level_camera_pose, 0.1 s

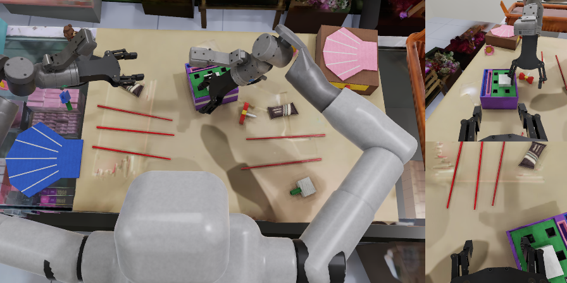R -33 917 420, -64 76 -9, -1 10 99, 71. L -196 805 454, 88 35 30, 33 -2 -94, 56. Camera 1040, -1 95 31, 100 1 0
R492729355436576491499510599071 L451701363588535530533498406056

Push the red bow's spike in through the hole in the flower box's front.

R488731350448584487495513599072
